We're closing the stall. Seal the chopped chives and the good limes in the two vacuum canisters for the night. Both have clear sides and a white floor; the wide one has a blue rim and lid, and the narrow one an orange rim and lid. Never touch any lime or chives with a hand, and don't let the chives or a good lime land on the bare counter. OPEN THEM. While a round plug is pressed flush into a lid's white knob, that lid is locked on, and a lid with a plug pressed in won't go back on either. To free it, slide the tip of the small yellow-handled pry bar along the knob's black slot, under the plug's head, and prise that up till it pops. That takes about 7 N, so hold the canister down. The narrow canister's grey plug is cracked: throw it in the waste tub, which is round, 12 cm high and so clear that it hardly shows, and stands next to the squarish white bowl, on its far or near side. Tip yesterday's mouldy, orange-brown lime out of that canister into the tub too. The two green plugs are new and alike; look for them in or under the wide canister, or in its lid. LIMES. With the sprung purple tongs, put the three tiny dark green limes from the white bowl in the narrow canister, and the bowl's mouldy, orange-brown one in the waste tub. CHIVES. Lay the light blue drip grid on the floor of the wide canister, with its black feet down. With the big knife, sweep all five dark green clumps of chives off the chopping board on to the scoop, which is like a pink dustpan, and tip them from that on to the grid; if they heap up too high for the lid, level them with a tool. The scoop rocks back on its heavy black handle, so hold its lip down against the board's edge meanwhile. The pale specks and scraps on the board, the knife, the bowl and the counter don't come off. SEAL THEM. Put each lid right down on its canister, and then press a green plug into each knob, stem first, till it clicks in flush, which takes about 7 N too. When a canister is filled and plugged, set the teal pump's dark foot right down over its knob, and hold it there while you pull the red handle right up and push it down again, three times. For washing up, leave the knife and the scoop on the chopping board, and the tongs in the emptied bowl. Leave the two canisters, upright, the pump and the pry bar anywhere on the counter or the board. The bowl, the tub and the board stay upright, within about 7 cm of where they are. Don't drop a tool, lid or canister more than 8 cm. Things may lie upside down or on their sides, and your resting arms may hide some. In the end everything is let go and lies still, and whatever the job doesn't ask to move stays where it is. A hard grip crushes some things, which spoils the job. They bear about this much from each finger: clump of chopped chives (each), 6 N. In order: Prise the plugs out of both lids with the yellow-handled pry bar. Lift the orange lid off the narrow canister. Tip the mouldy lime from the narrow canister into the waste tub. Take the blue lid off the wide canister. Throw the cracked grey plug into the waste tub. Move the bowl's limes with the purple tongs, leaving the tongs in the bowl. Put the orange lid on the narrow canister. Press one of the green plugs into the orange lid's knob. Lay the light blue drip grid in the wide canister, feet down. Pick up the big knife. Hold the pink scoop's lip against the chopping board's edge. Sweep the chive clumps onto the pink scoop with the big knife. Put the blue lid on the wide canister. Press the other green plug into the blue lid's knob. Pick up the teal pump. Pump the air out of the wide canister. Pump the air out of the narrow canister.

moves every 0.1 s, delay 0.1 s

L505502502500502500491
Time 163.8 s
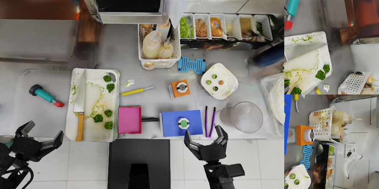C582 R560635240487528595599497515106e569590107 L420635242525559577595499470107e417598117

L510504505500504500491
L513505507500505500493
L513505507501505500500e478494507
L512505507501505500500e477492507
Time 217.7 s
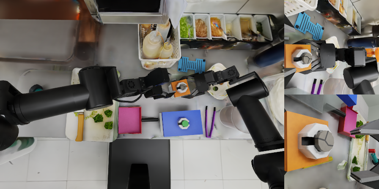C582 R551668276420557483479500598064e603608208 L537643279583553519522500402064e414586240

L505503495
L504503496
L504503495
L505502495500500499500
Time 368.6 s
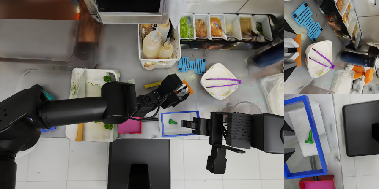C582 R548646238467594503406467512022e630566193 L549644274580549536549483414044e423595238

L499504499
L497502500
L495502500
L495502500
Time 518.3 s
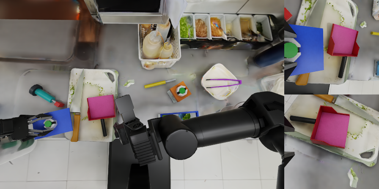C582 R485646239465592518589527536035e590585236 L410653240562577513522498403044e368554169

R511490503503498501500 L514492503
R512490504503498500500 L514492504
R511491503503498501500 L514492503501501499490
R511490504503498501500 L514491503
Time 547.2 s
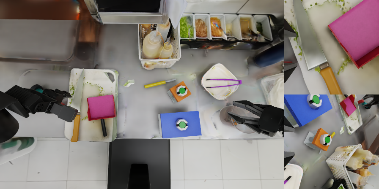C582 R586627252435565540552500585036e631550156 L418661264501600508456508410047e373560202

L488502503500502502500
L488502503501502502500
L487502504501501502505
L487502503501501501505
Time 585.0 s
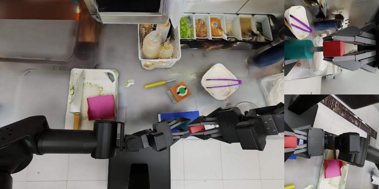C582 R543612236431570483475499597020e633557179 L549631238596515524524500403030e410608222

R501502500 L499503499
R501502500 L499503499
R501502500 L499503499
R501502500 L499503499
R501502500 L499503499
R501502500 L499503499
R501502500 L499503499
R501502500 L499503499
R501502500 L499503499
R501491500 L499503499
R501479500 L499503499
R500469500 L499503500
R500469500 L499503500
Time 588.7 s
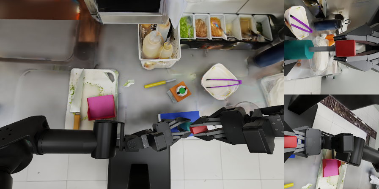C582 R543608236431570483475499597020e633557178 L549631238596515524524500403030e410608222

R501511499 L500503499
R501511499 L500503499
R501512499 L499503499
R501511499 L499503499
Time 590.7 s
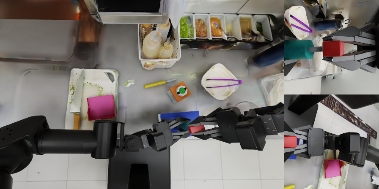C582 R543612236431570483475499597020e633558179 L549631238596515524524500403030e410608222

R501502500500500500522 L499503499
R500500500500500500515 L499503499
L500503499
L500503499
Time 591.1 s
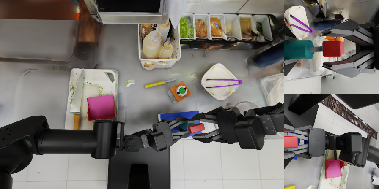C582 R543613236431570483475500597040e633558179 L549631238596515524524500403030e410608222

L499503499
L499503499
R508490502 L500503499
R517481505 L500503499
R522477509 L499503499
R521477508 L499503499
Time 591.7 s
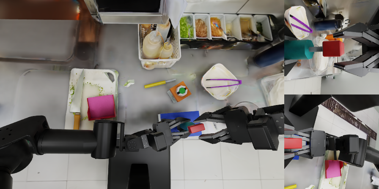C582 R548608237431570482475500597040e633556177 L549631238596515524524500403030e410608222

R512486505 L500503499
R504495503 L500503499
L499503499
L499503499
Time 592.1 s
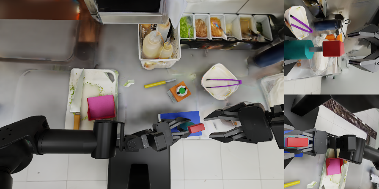C582 R552603238431571483475500597040e633555175 L549631238596515524524500403030e410608222

L500503499
L500503499
L499503499
L499503499
L500503499
L500503499
L499503499
L499503499
L500503499
R501500506500500500510 L500501499
R501501512500500500510 L500499499
R501502515500500500506 L499497499
R501502515 L499495500
R501502515 L500493501
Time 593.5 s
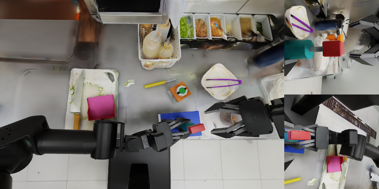C582 R552603243431570483475500597049e633556178 L548631238596516524525499403030e410608222

R501501515 L500491500
R501501510 L501491500
R501501510500500500509 L501490500
R501502513500500499509 L501488500
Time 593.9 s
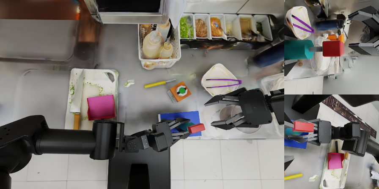C582 R553604248431570483475500597051e633558183 L548631238595518524525499403030e410607222

R501502515500500499506 L501486500
R501501515 L501486501
R501501515 L501486501
R501502515 L501487501
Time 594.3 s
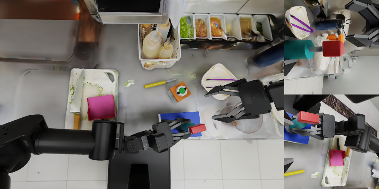C582 R554604254431571482475500597057e632560188 L548629237595518524525499403030e410607223

R501502514500500500509 L502486504
R501501514500500500509 L502487509
R501502515500500500506 L502486511
R500502515 L502487511
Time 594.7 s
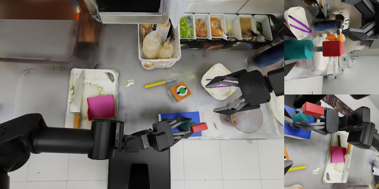C582 R555604259431571483476500597065e631561192 L548627239596518524524499403030e410606224

R500502514 L502486510
R501502514 L502486510
R501502515500500500509 L503489512
R501502515500500500509 L503492514
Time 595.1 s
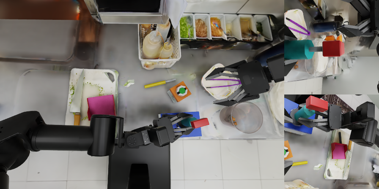C582 R555605265431570483476500597067e629563197 L549625242596518524524499403030e410605225

R500502514500500500506 L503492514502500499490
R500502513 L502491514
R500502512 L502492513
R501502511e495509509 L502492512
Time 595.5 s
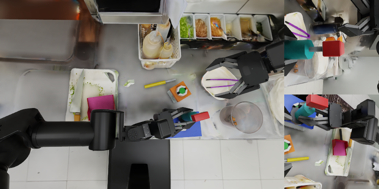C582 R556605271431570483476500597074e628564202 L549625247595518524524499403030e411604227

R501502509e496509508 L503492510
R499503507 L503491508
R499503503 L502494507
R500502501 L502496506
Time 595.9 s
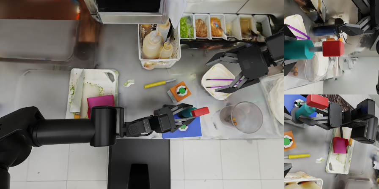C582 R556605275431570483476500597074e626566204 L549626250595518524524500403030e411603227

R500502500 L502497506
R500502500 L502497504
R499502499 L502497504
R499502499 L502497503
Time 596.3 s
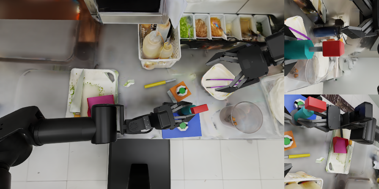C582 R556605275431570483476500597074e626566205 L549627252595518524524500403030e412604227

L502497503
L502497503
L502497503
L502497502
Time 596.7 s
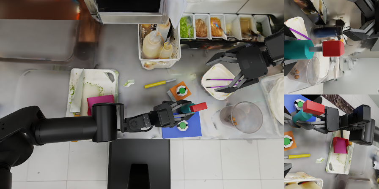C582 R556606275431570483476500597074e626567205 L550629254595518524524500403030e412604227

L502497502501499499490
L502498502
L503498502
L502498502
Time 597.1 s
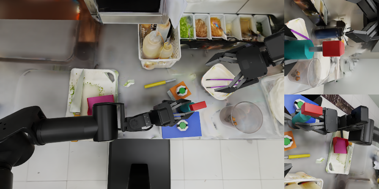C582 R556606275431570483476500597074e626567205 L550630255595519525526500403030e413605227

L502496502
L502495501
L502494500
L502493500
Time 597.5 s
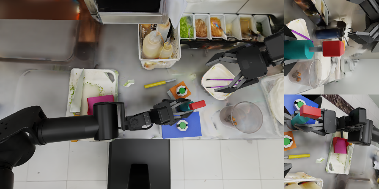C582 R556606275431570483476500597074e626567205 L550631255595519525526500403030e413605227

L502494500
L502495500
L501496500
L500498500
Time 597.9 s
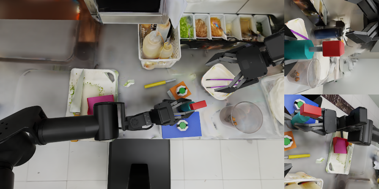C582 R556606275431570483476500597074e626567205 L550630255595517525525500403030e414605227

L500499500
hold
hold
L498499506501500497490
L496499512502500494490
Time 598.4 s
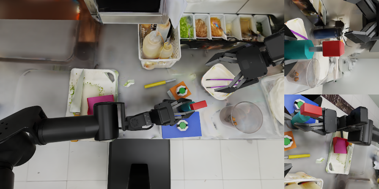C582 R556606275431570483476500597074e626567205 L550629256596516525525501403030e414605227

L494503515501500494490
L494504513501500495490
L494502513501499494490
L495501513501499494490
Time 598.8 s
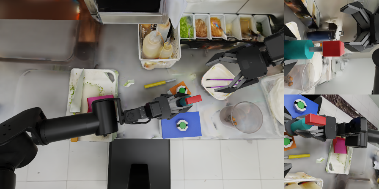C582 R556606275431570483476500597074e626567205 L548629261597506525525501403030e414607225

L495503514501500494490
L495502513501500494490
L495503514501499494490
L495502513501500494490
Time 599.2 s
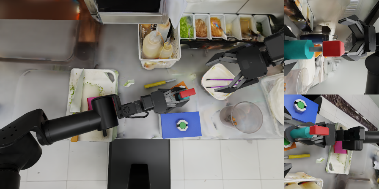C582 R556606275431570483476500597074e626567205 L546629266597496525525500403030e416610223

L495502513501500494490
L495501513501499494490
R499502500500500500491 L498508508500499497490
R498503499500500500491 L500513503
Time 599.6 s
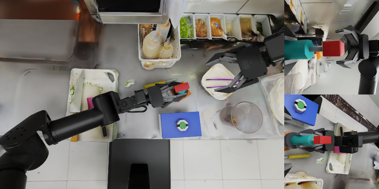C582 R556606275431570483476500597073e626567205 L544629271596488525525500403030e419613222

R497504499500501500494 L501514500
R498503499 L501509499
R498504498499500500490 L503505500
R497506498499500500490 L506502501
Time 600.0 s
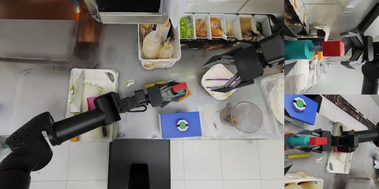C582 R555607274431571484477500597065e626567204 L544633272596488525525499403030e421615221

R496507498500501500483 L507501501
R496507498500501500488 L507500501
R498504498500500500493 L504501501
R500502499 L504500501
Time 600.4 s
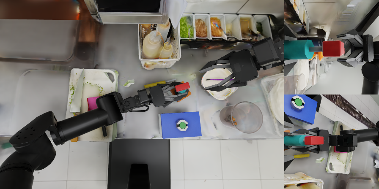C582 R553609274431570484477500597048e626567204 L546633272596488525525499403030e423615222

L505500501
L506501502499500504490
L506502502499500507490
L505500501499501508490
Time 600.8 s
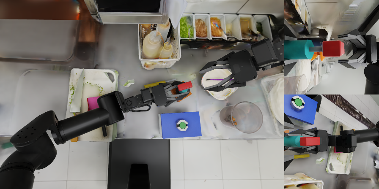C582 R553610274431570484477500597047e626567204 L548634273596491526526499403030e424614223

L503500500499501505490
L503500499499501505490
L504502500498500506490
L504501500499501507490
